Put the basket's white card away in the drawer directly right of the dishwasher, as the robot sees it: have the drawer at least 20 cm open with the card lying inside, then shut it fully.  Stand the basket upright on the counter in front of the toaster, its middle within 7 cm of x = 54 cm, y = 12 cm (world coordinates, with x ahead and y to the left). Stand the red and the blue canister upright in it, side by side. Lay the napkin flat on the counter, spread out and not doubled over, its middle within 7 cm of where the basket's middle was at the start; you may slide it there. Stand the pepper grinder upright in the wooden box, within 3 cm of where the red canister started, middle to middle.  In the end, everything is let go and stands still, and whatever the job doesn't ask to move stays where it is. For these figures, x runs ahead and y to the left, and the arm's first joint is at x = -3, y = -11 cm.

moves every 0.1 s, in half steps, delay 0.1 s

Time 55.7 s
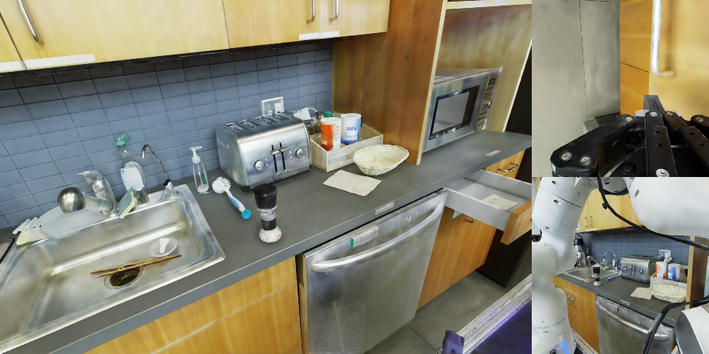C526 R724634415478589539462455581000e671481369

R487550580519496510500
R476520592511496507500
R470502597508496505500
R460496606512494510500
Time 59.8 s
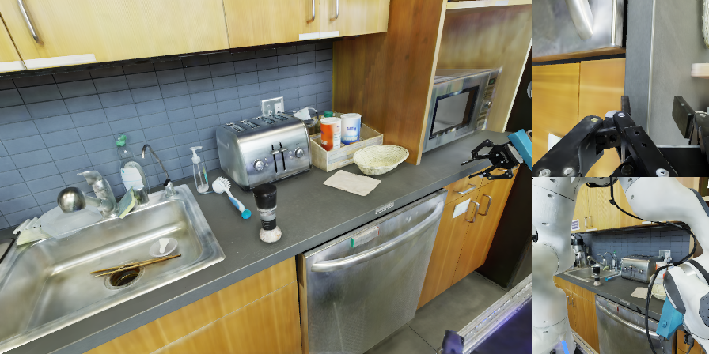C526 R653608451440564548467426558044e654470364

R342426488479486489500
R349430496479488491500
R357434500481488490500
R384446498484492491500
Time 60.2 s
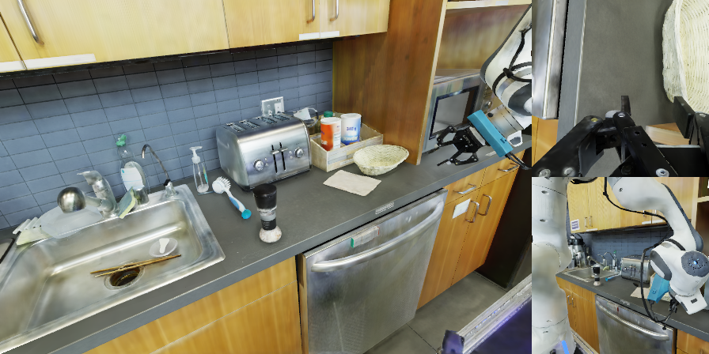C526 R631598455438568539462431561044e643465358

R409458495486494490500
R453476490490496491500
R488492485493498492500
R510502481495498493500
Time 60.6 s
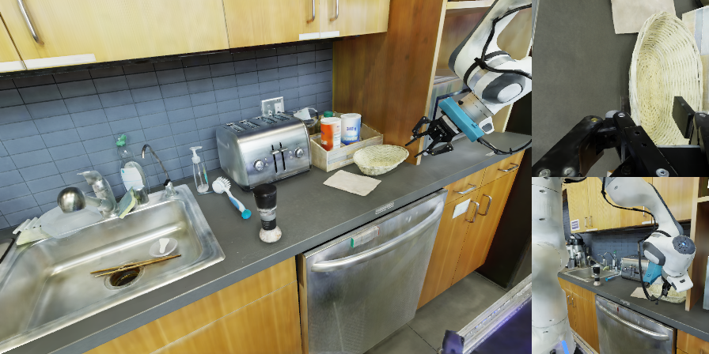C526 R614591458438571533459434563044e637462354

R516506481495500493500
R516506481495498493500
R516506481495498493500
R515504484498500494500
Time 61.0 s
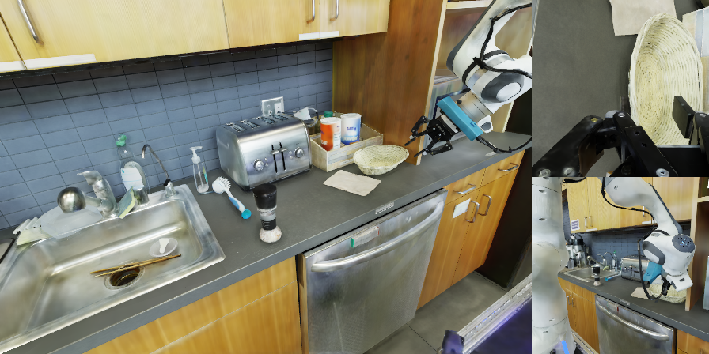C526 R614591457438572532458435564044e637462354

R512502485
R506500487
R503498490
R500496496
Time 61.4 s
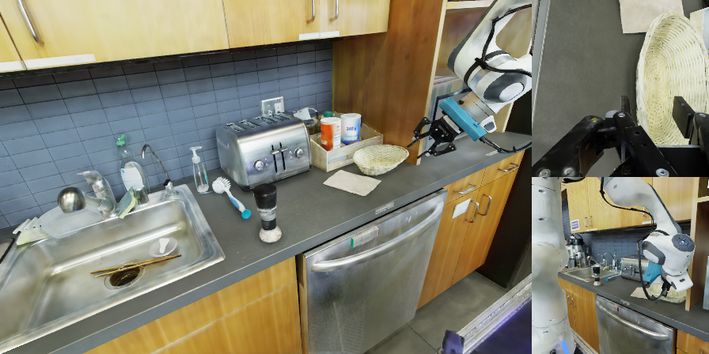C526 R616592456440573532457437564044e637462353

hold
hold
hold
hold
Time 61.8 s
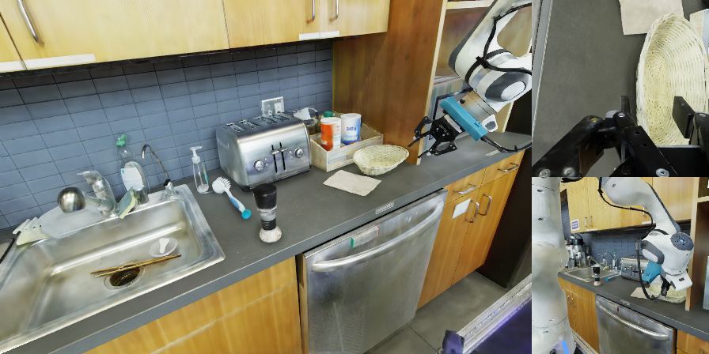C526 R616591455440573532457437564044e636462353

hold
R482526515
R465548528500498500500
R456562536
R446570545
R452564548
R457558546
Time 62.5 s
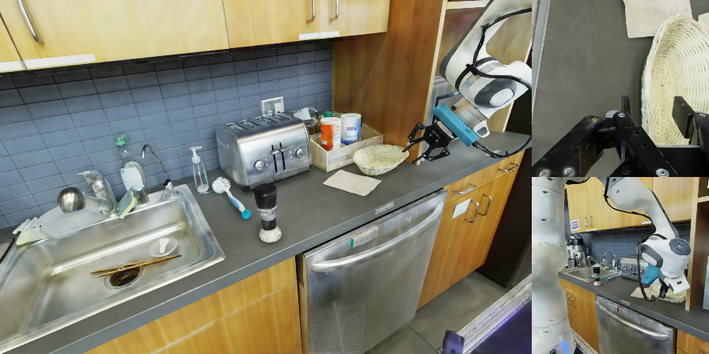C526 R612597456440574531456438565044e636464358

R463550544
R464544541
R472534534
R479524529
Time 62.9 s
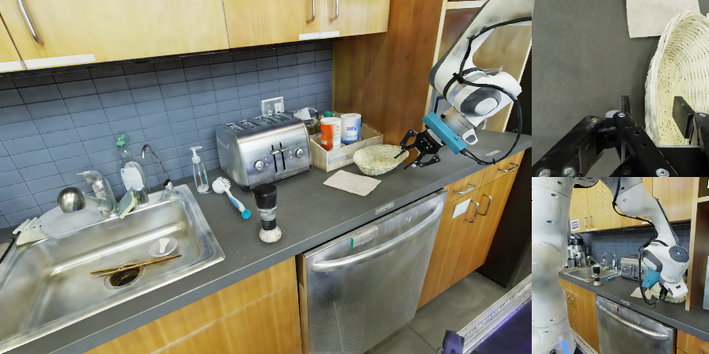C526 R608603459440574530456438565044e637467364

R484516525503498501460
R487512522504498500460
R486510520504498500460
R487512518503498501469
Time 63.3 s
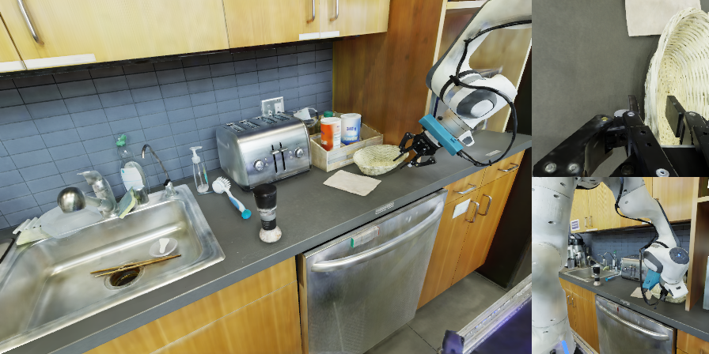C526 R607604461440574530456438565026e637468366

R488512515503500501479
R492510514503500501489
R498510505500502500492
R498510501500502500492
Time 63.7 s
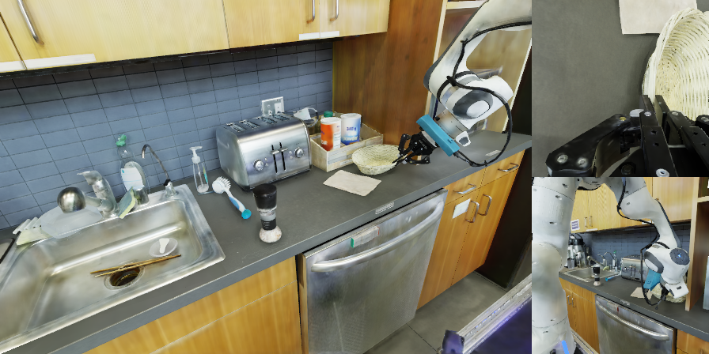C526 R605604463439573531456436563008e637469367

R499510498498502501493
R499510498
R499510498
R499510498
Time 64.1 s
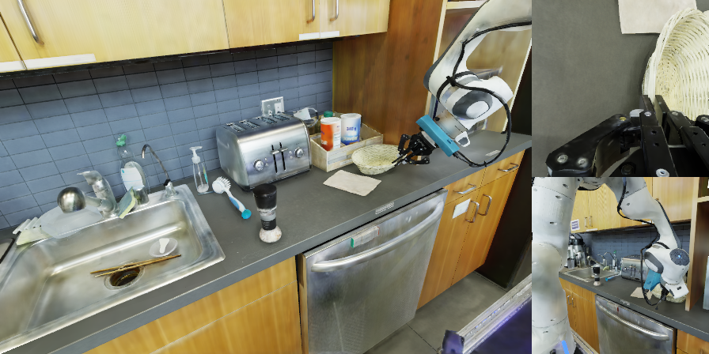C526 R605604463439573531456436563008e637468366

R501510497
R499510498
R499510498
R499510498
R499510498
R501510497
R501510497
R499510498
R499510498
R496482482
R492452467
R492404460
R493356453
R496312450
R500286447
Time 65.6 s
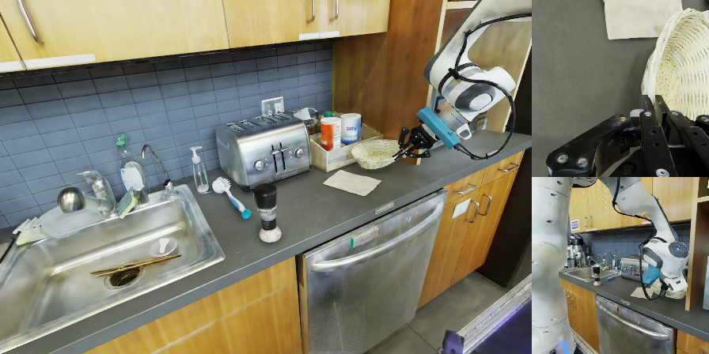C526 R605595463440573532456436563008e635465360

R485296435498496501493
R469320422496494501493
R427374401494476500493
R390418387492462501493
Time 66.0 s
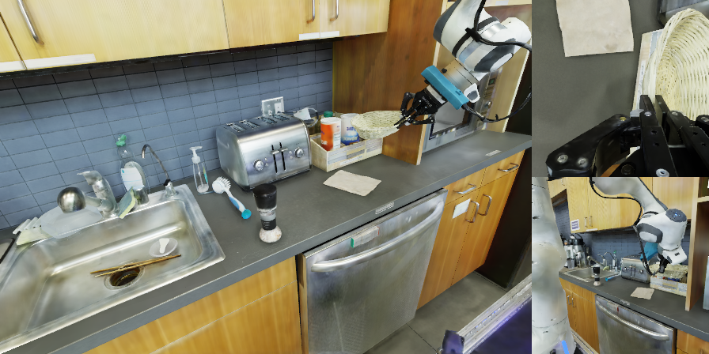C526 R601567460439572532454435560008e631458340

R361460379491452499493
R347484380493448498493
R340496380492446496493
R341498382494444496493
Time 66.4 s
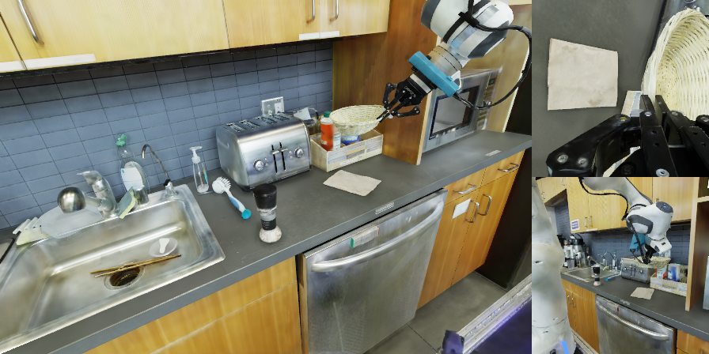C526 R579559447433572517442435549007e628457330

R344498385495442498493
R345496393497442497493
R351518404497438497493
R357542412497436497493
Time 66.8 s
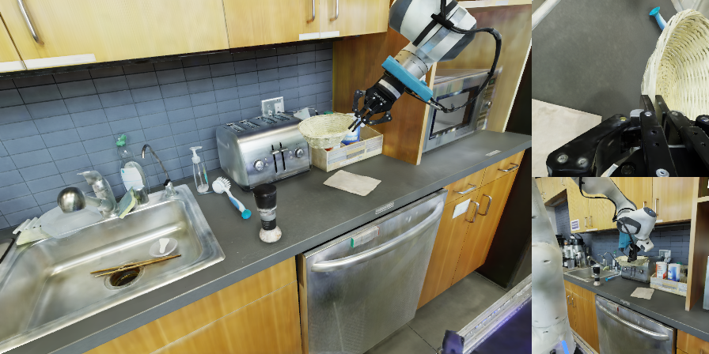C526 R549559429432573496429436529007e625458332

R390592432496452500493
R419630453494470500493
R460666479496486500493
R483682494496494501493
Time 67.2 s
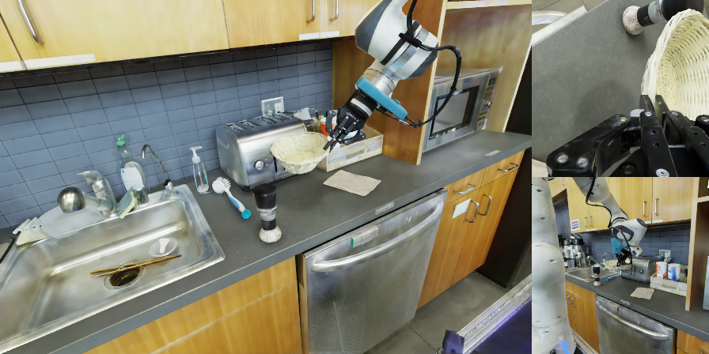C526 R534571420435574483424437515007e622460342

R494662502
R501638502
R498592505
R494558507
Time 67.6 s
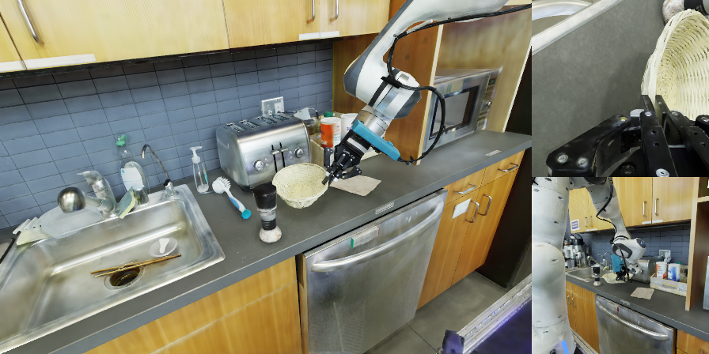C526 R534596419436574480424437515007e619466359

R492536507
R494528507
R495516504
R499510503
